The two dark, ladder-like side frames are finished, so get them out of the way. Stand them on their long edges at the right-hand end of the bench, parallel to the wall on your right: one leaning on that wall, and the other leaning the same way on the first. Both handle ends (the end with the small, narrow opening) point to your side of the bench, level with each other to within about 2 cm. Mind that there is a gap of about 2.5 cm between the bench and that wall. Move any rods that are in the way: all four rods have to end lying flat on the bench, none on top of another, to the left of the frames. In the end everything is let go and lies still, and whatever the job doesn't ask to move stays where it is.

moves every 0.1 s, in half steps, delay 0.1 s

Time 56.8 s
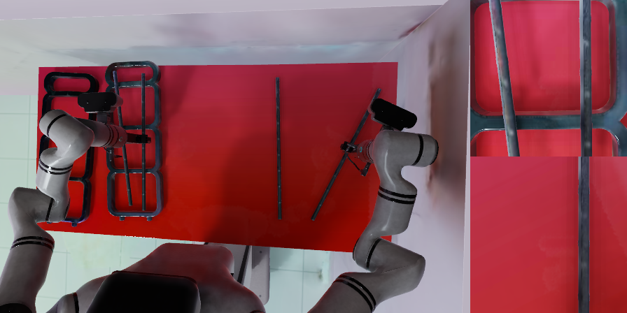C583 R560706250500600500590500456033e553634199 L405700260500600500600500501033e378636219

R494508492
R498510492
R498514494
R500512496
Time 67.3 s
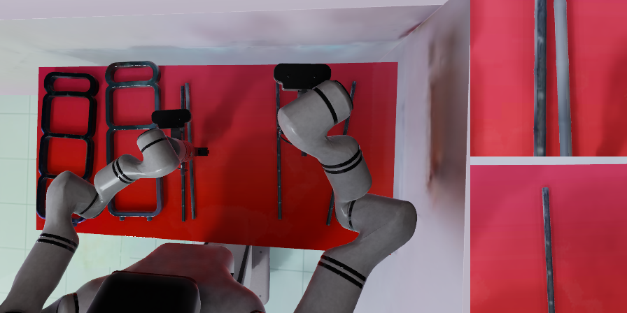C583 R518673262500600500600500496041e541616223 L446710250500600500600501502000e402634224

hold
L492486494500500500524
L484472491500498500524
L469480488500496500520
L461496484500494500505
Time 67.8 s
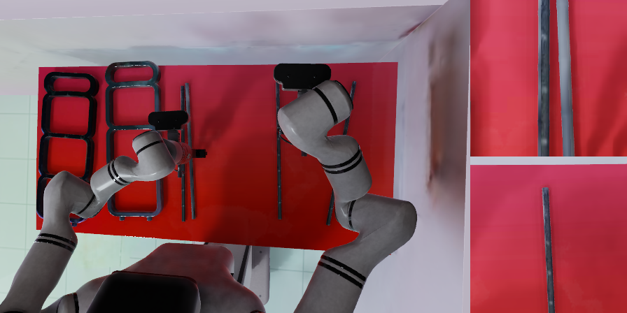C583 R518673262500600500600500496041e541616223 L445707249500600500600500502022e400634224

L471502487e466500500
L486502497e482492505
L496498504
hold
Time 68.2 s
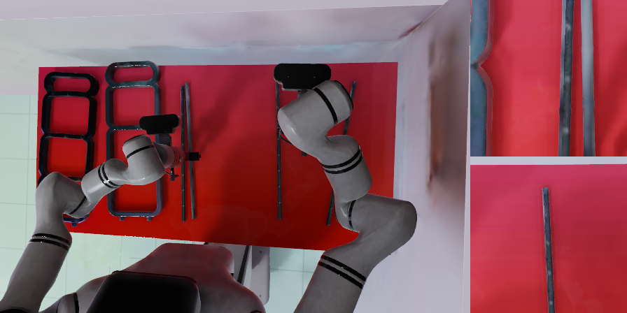C583 R518673262500600500600500496041e541616223 L441707247500600500600500505024e395635224

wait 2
L500502502
L500506502
L500510500
L500510498
L500510498e492492504
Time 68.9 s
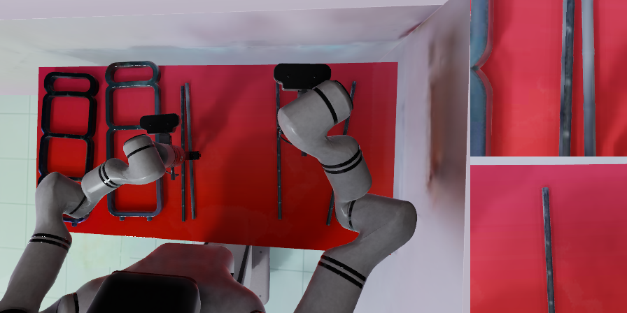C583 R518673262500600500600500496041e541616223 L440708247500600500600500505024e395635224

L500510498e490490507
L498508502
L498508502
L500508500
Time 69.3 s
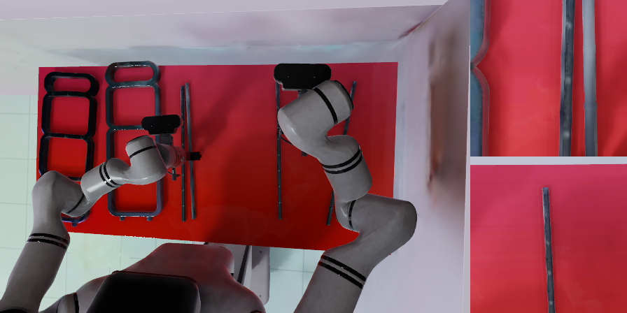C583 R518673262500600500600500496041e541616223 L441709247500600500600500505024e394634225

L500510500
L500510498
L500510498e492492506
L500510498e492490506
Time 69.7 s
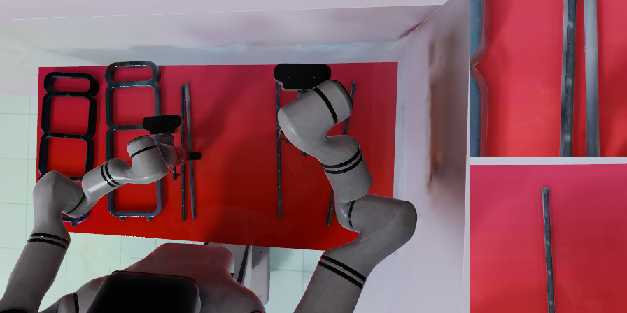C583 R518673262500600500600500496041e541616223 L441711247500600500600500505024e394634225

L500500500
hold
hold
hold
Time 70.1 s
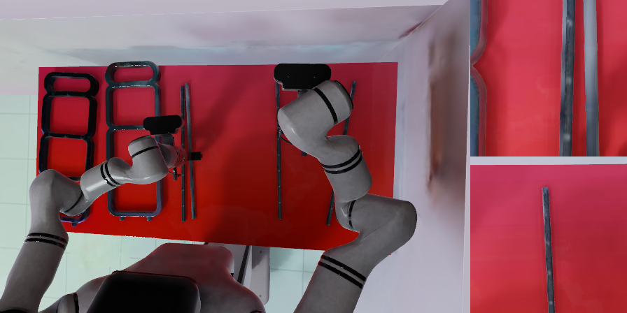C583 R518673262500600500600500496041e541616223 L441711247500600500600500505024e393633226

L500500500500500500476
L500500500500500500476
L500500500500500500486
L500500500500500500490
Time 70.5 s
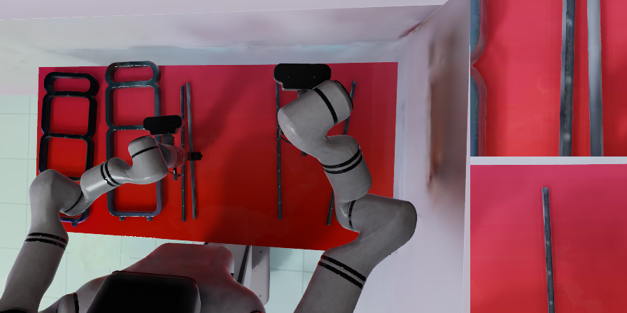C583 R518673262500600500600500496041e541616223 L441711247500600500600500505011e393633226

L500500500500500500490
L500500500500500500490
L500474500
L500446500
L524446501502504500490
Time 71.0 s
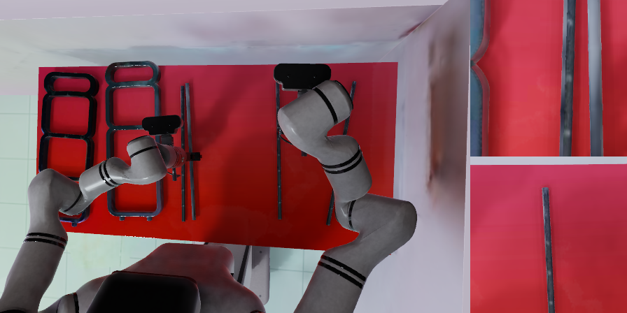C583 R518673262500600500600500496041e541616223 L441708247500600499600500505011e394632226

L542462500
L554496493500506500490
L550526493500508500490
L530544494
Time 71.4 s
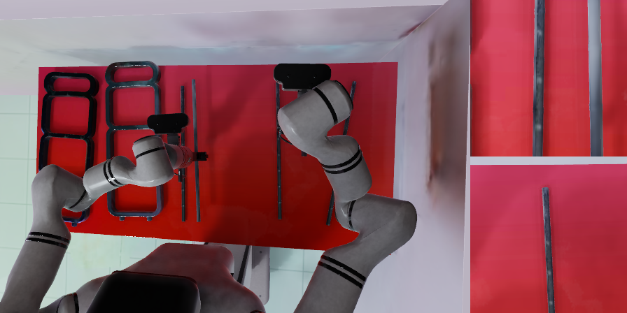C583 R518673262500600500600500496041e541616223 L448703247499600500600501502011e400629228

L514550495
L502532496e498502498
L502512496e496496504
hold
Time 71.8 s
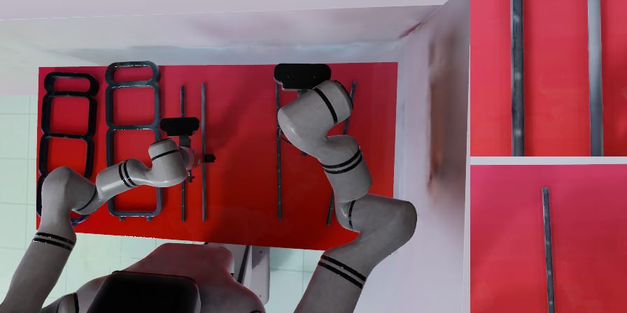C583 R518673262500600500600500496041e541616223 L451711246499600500600501501011e402630227

hold
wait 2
L500498500500500500518
L500498500500500500518
L498466500500500500515
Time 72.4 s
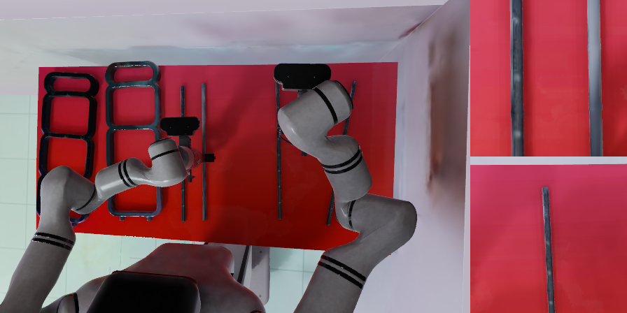C583 R518673262500600500600500496041e541616223 L451711246499600500600501500024e402629228

L498436500
L455434520500500498505
L412448535500498500505e421472516
L374468547500494502508
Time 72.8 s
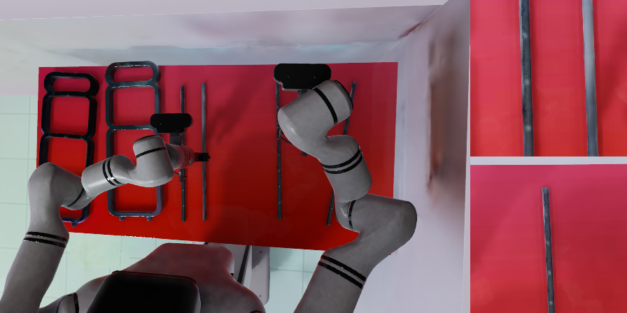C583 R518673262500600500600500496041e541616223 L446700248501600500600499499030e397626230

L372478547500496500506
L370490547498494500509
L376494544498496500506
L419522528
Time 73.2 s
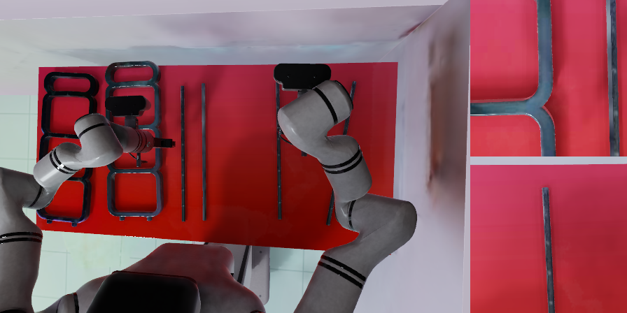C583 R518673262500600500600500496041e541616223 L421696258500600500600500500039e379622229

L461548512e483528479
L490538499e501528486
L500514494
L504502498
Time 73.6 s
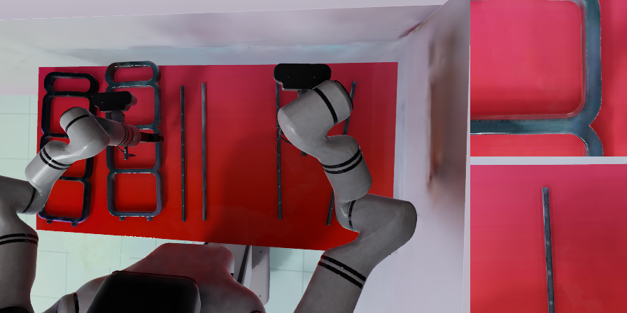C583 R518673262500600500600500496041e541616223 L413702261500600500600500501041e374624226

hold
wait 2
L502516498
L502532498
L502542496
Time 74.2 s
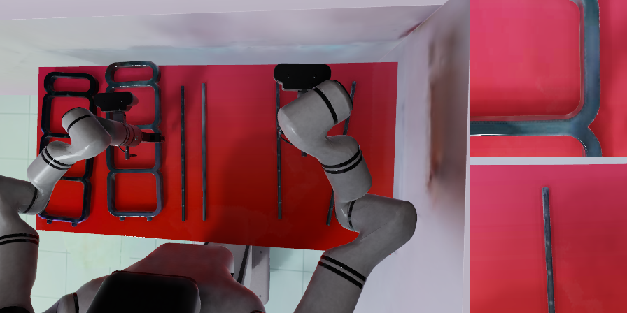C583 R518673262500600500600500496041e541616223 L414705261501600500600499502041e374626226

L502540496
L502524498500500500460
L500510498500500502460
L500502500500502502472
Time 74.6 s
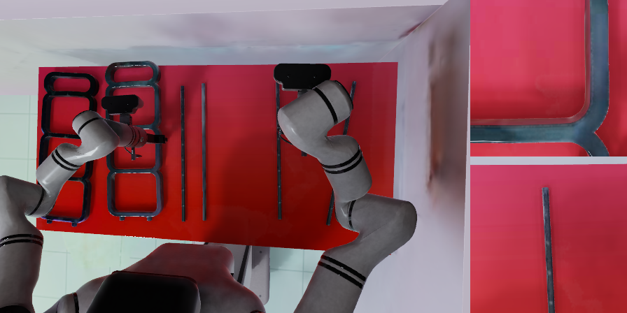C583 R518673262500600500600500496041e541616223 L414710260500600500600500502014e375628225

L500500500500502500487
L500502498500500500487
L500502498500500500487
hold
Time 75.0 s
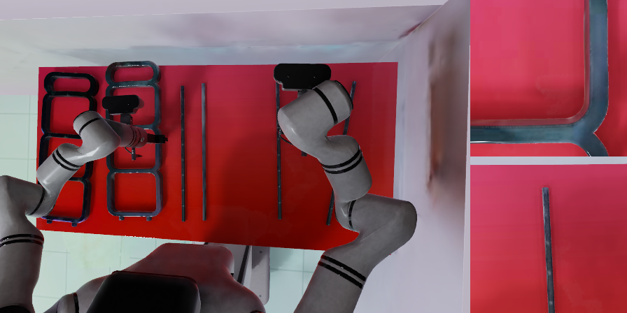C583 R518673262500600500600500496041e541616223 L414710260500600500600500501014e375628225

hold
R492498500 L500468500
R484498501 L500434500
R478498499 L514416491502520500490
R478500497e502480506 L527418477502540500490
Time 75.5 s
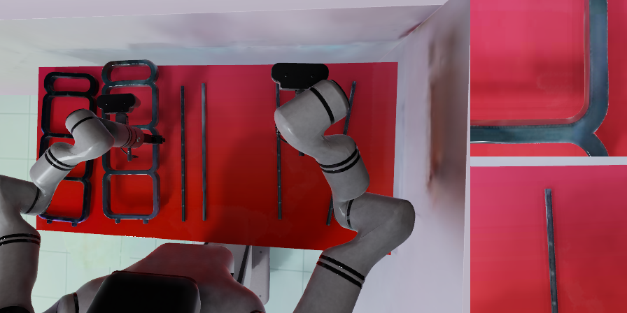C583 R516673262500600501600500496041e541615224 L415700259500600499600500496014e375625226

R478500499e506474506 L538450462502558500490
R480494503 L540480460502568500490
R476494501 L536494452500570500490
R472498499 L534494456500570500490e516508501
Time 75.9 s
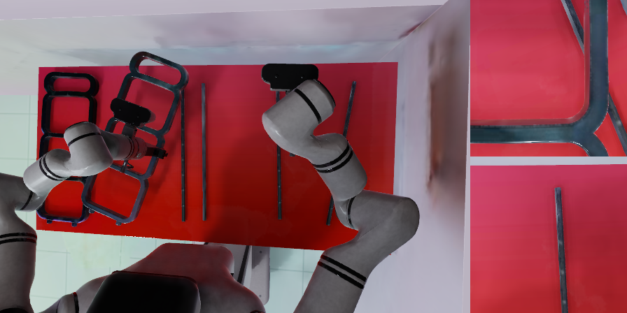C583 R511672262500600501600500495041e540612225 L422694250500600500588500452014e376622228

R466498498e491482511 L526494461500570500490e514508501
R464498498e491476511 L524494465500570500490
R466494502 L517494471500570500490
R466496500 L515494477500570500490
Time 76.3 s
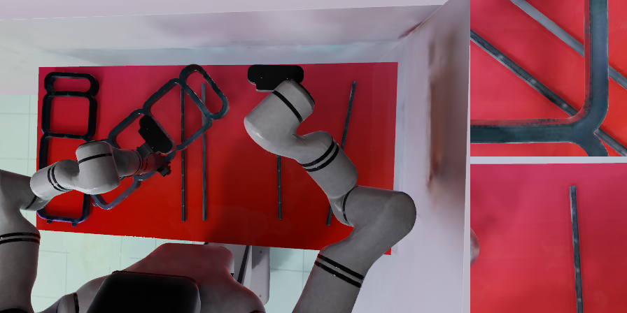C583 R505672262500600500600500496041e538610227 L426693243500600499557500418014e377622229

R464498498 L511494485502568500490
R464498498e483482511 L510494491502570500490
R466502498e485482511 L506492500502570500490
R468502500 L506492506502568500490
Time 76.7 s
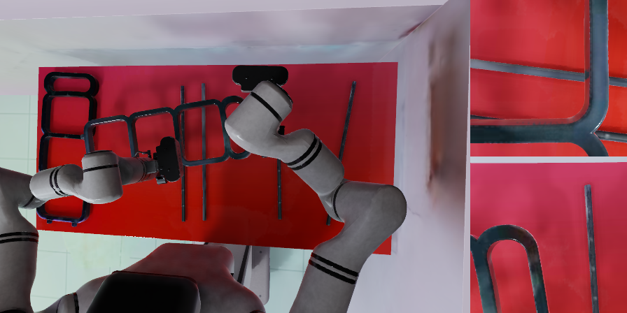C583 R498672262500600500600500496041e534608229 L428692239499600500501500400014e378619230

R470506500 L509492514500568500490e506492506
R468508498 L509494520500568500490e508492506
R470508500 L515494525500568498490
R470508500 L518494529500568498490
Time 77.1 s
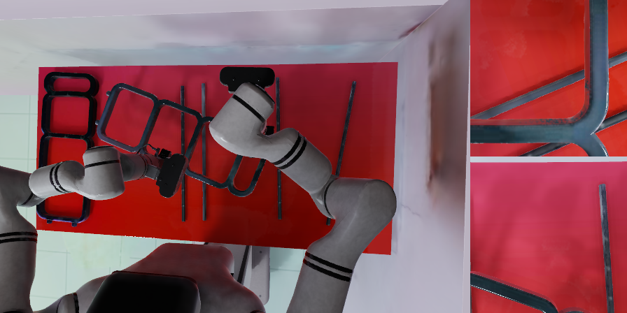C583 R492673262500600500600500496041e531608230 L430692242499600499451499413014e380616232

R474512499e486492507 L520492539502566500490
R480514499e490492505 L524492543502568500490
R490512501 L533492548502568498490
R496516500 L539492548500568498490
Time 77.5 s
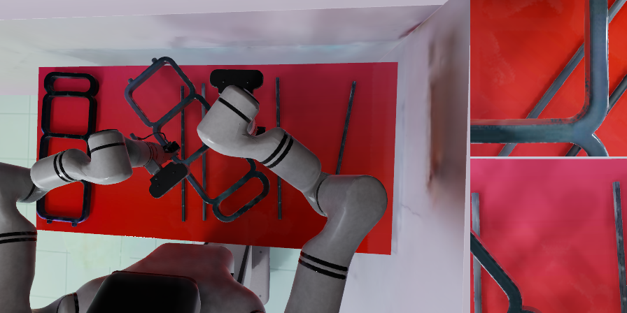C583 R488675262500600500600500496041e528607231 L433691250499600500418499443014e384613234

R498520498 L547492550500568500490
R500520498 L555492549500568500490
R498520500 L552494541500556498490e562492505
R498520500 L546494534500544498490e556494501
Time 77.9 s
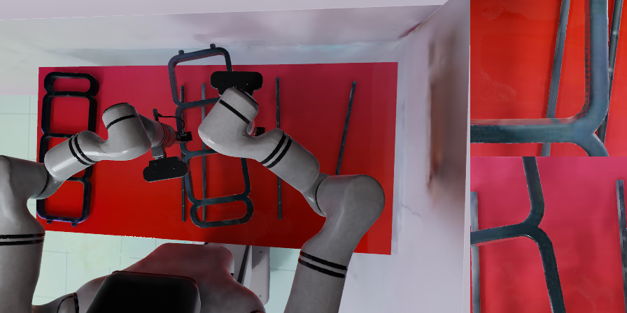C583 R488678262500600501600500496041e528609231 L441690260499600500401499489014e395609237

R500512498 L527496515500522498490
R500506498 L516496503
L506498500
L506498500
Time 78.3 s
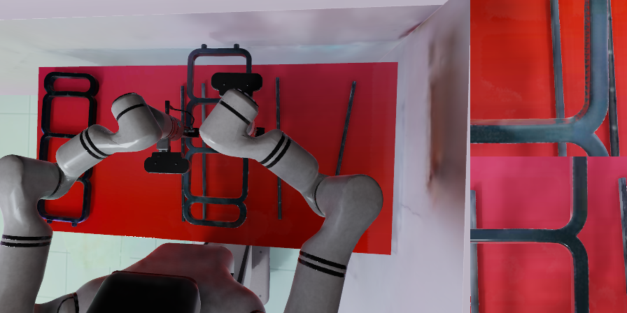C583 R488680262500600501600500496041e528610230 L445690263499600500400499503014e400608237

L506498500
L506496500
L504498500
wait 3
R500520502
R500540502
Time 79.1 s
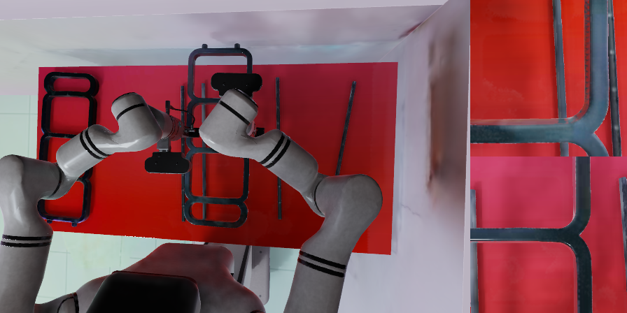C583 R488682262500600501600500496041e528611230 L446690263500600500400500503014e401608237

R498550500500500502500
R496550502
R498530502500500502460
R498510500500500502460
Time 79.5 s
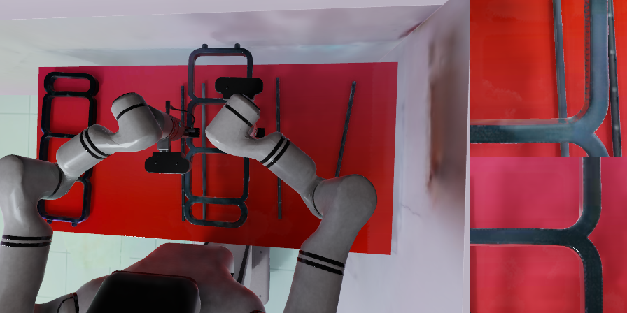C583 R488690262499600501600501496035e528615229 L446690263500600500400500503014e401608237

R500500500500500502472
R504498500500500500487 L496500500
R504498500500500500487 L496500500
R504498500500500498487 L496500500
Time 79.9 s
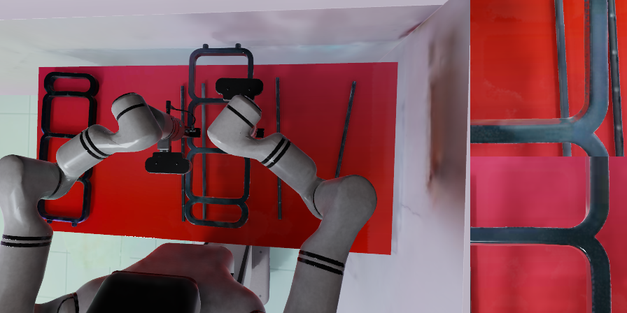C583 R487691262498600501600502497014e529616229 L446690263501600500400501503014e401608237

L496500500
L496500500
L496500500
L496500500
L496500500
L496500500500500502529
L496500500500500502529
L496470500500500500524
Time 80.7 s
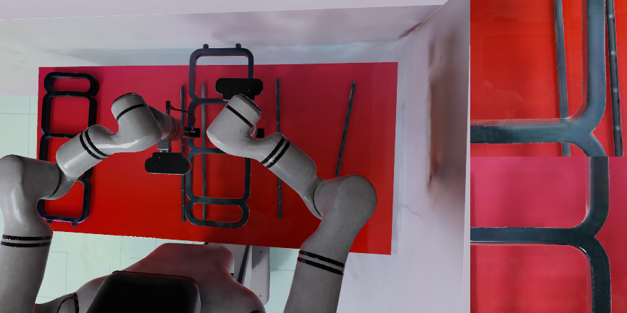C583 R488690262499600501600501497014e528616229 L446689263500600500400500503027e400607237

R494500502 L504436500500500498507
R524490497501500490490 L460446496
R558480493501500478490 L413472490502502498500
R600468491498500464490 L373504487
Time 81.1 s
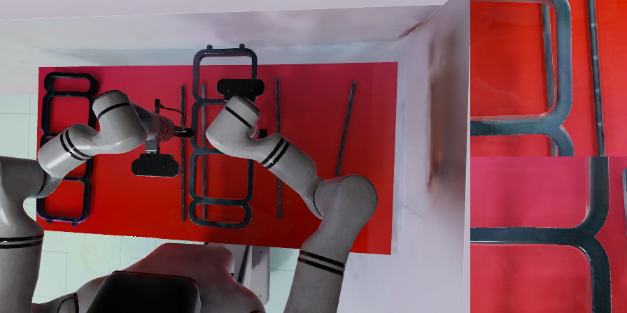C583 R494689261507600501600493496014e529614229 L436681261499600501400499505042e391604236

R622462488498500454490 L371516487500500498500
R631456485499500450490 L369524485
R631456485499500450490 L371522487e393526447
R636456487499500448490 L371522487e401524439
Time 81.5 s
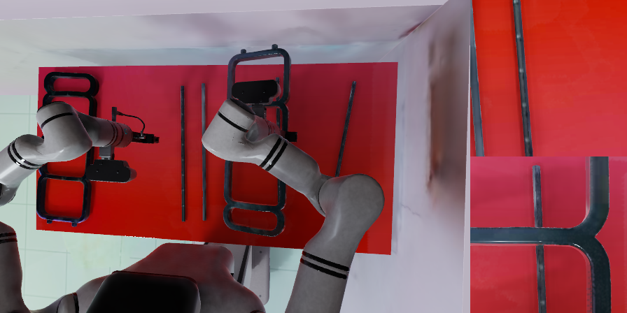C583 R516682258536593499593464497014e530609230 L413684259499600501400499507042e370607231

R634456487499500448490 L369524483500498500500
R631454485499500450490e514472499 L371524485
R633454483497500450490e518472499 L371522485500498498500
R633454485497502450490 L371522485
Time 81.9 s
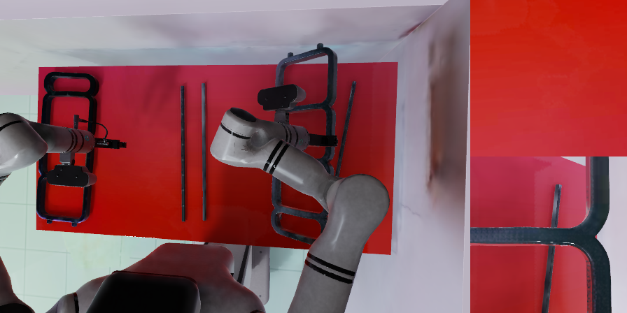C583 R544673255567574498574433497014e533605230 L387689256499600500400499508042e352609218

R633454485499502448490 L371522485500498500500
R633456483497500448490 L377528484
R633456481497500448490e522504491 L385532486e471512445
R625472483498502456490e525512487 L429546492e488528467
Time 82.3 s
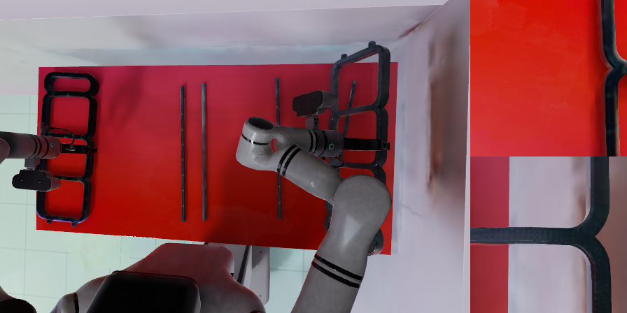C583 R575663251592540497540408499014e537606228 L357695252499600500400499509042e342609205

R616488488498502466490 L472558497
R588516491499500482490 L504540502
R566534493498500494490 L506514502
R534526496e519528481 L508502506
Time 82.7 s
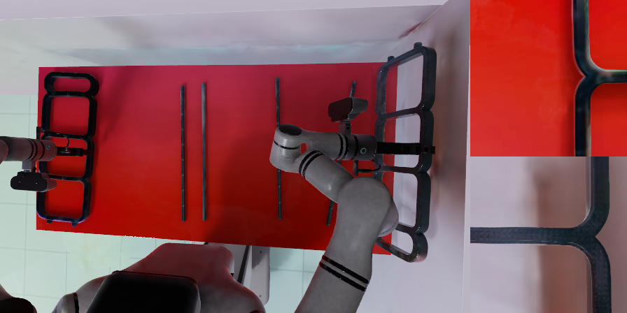C583 R592664250596526496526403499014e541609225 L353702251499600500400499507042e341613201

R510508497e511520487 L506500506
L506500506
L506500506
L506500504
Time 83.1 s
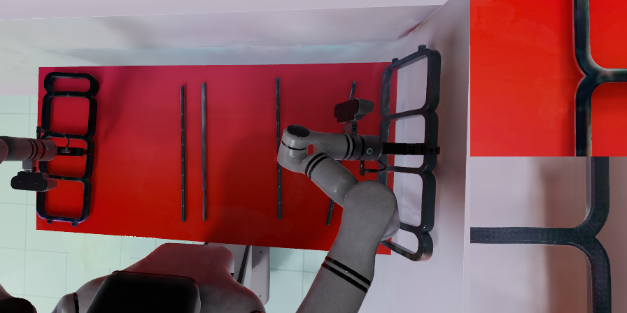C583 R595666250597526496526403499014e543612223 L353702251499600500400499507042e341613201

L504500502
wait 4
R508506500 L500516500
R514510501500500502490 L500532498
R516514501 L498542492
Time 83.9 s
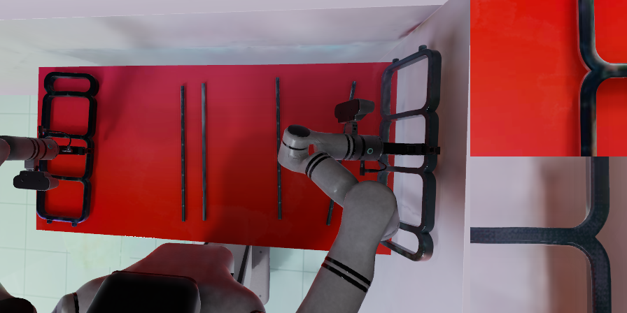C583 R596667250596526496526403500014e543612223 L354704252500600501400500507042e342614201

R518512501500500502490e515512485 L500542492
R512506499e515514485 L500526494500502500460
R506502498 L500510496500502500460
L496502498500500500471
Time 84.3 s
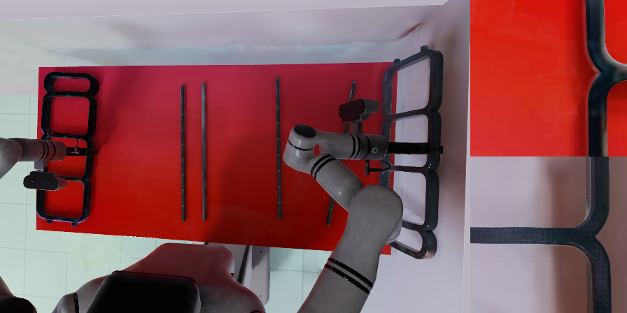C583 R598669250596527497527404500014e545614221 L354710251500600501400500508015e343617201

L496502498498500500486
L498502498498500500486
L500500498500500500486
L502502496
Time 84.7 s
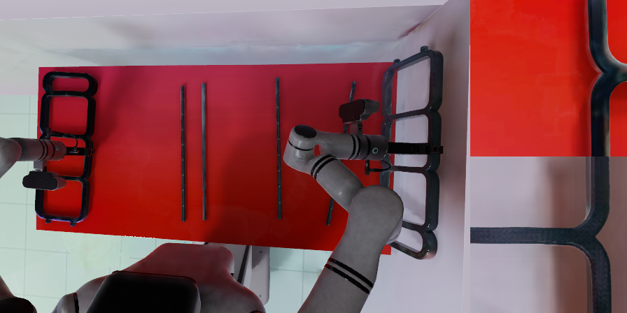C583 R598669250596527496527404500014e545615221 L354710252500600501400500508015e343617201

hold
hold
hold
R500500500500500500523 L500466498
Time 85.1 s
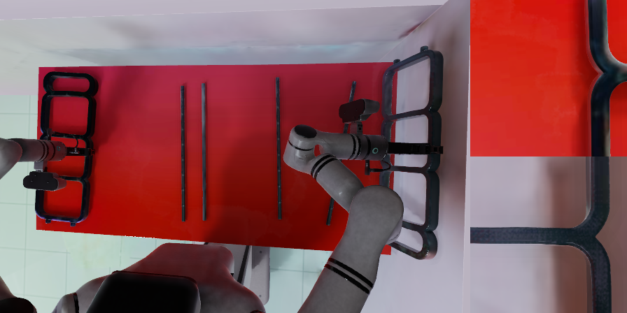C583 R598669250596527496527404500014e545614221 L354710252500600501400500508015e342616201

R500500500500500500523 L500430498
R464492502500500502519 L529422486500526502490
R438472503500500498506 L561434473502552502490
R391486514501498516500 L582462462500566500490
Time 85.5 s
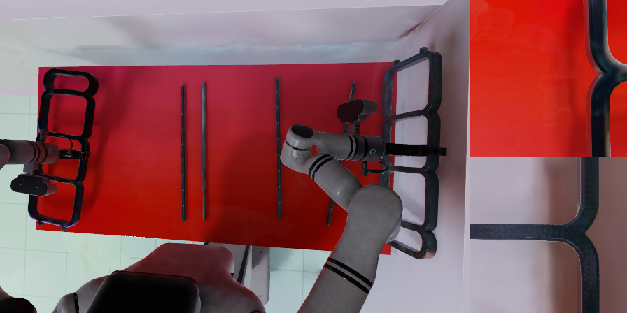C583 R593666249596527495527404500035e543613223 L362697247501600500404501526014e341611200

R369496517502498530500 L576482460502570502490
R375500521504496536500 L576492462502574502490
R389508518502496538500 L574492466502576502490
R397508515502498538500 L569492476502574502490e517516527
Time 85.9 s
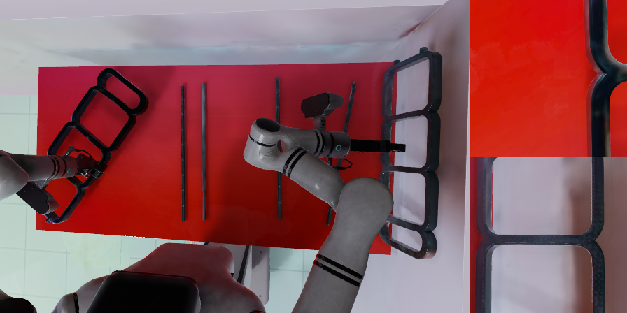C583 R568666252587549496549413499036e537609227 L378695238500600500430501571014e341611202

R397506515502500538500e477456519 L565492481502574500490e522518531
R397506515502498538500e479452517 L564492489502574500490
R395506519504498540500 L562492493502574500490
R395506517504498540500 L560492505502574500490
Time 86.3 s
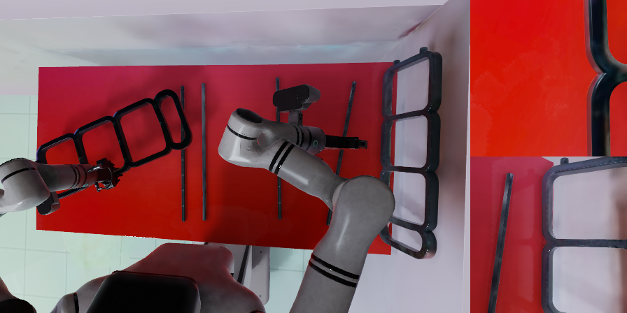C583 R548667254571570497570429498036e533602230 L391694234500600499477501597014e346612209

R397506515502500538500 L559492511502574500490
R397506515502500538500e486464507 L561492521502574500490
R393508516502498540500e490464505 L561492525502574500490
R395504515504498540505 L566490533502574498490
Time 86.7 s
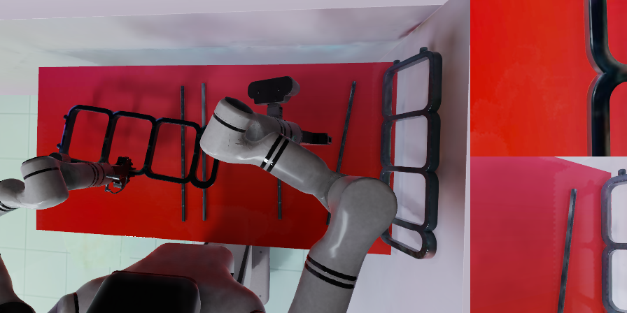C583 R530668256552585497585448497036e531598231 L401693236500600499524501597014e353612218

R395506515504500540505 L568490539502574498490
R395506513502500540500 L574492546504572498490e569502549
R393506514502500538500 L579492550502572498490e576502546
R396512511502498538500 L587492556502574500490
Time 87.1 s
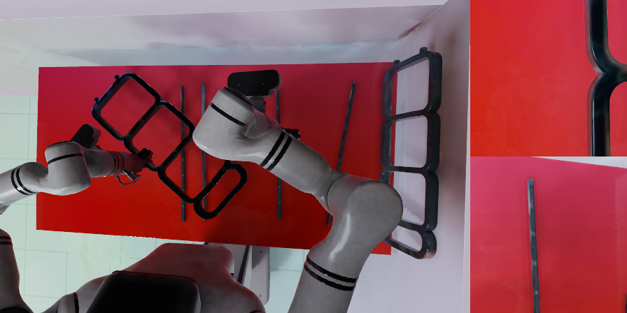C583 R507669259524597499597476496040e530597232 L416692245500600499576501565014e368611228

R398518511502498536500e498510500 L591490559502574500490
R420528508500500530500e500518500 L603490561502572498490
R434534505499500524500 L607490563502572498490
R460546502501500514500 L597492553502560498490
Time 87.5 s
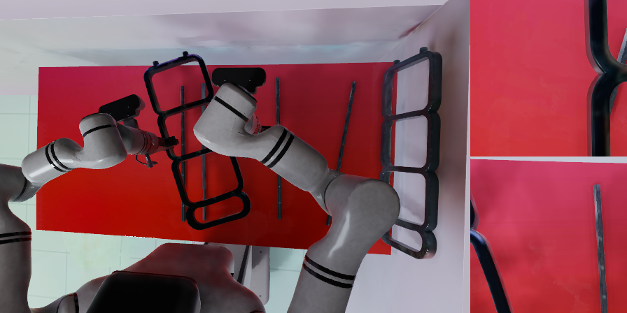C583 R491674261503600500600497496040e530600231 L434691258500600499599501517014e386609235

R478552501500498506500 L584494542502548498490
R492534498 L547496522502526500490
R494512498 L520496505502506500490
R494502500
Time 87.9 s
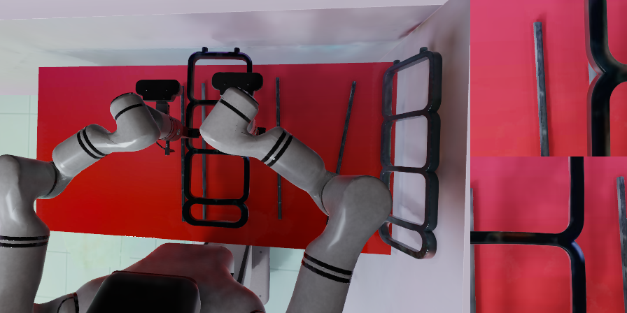C583 R489680261501600500600499497040e530604231 L445690263500600499600500496014e399606237

R494502500 L498498504
R494502502 L500498504
R494502502 L500498504
R496502500 L500498504
